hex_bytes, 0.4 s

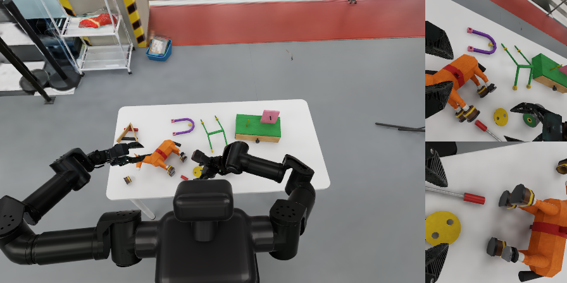R -81 1225 471, -54 83 17, 32 2 95, 80. L -324 1050 511, 55 69 47, 28 37 -88, 33. Camera 1280, 0 88 47, 100 0 0

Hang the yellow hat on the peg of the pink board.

7648B579284381875C27B800800800800800800A4C
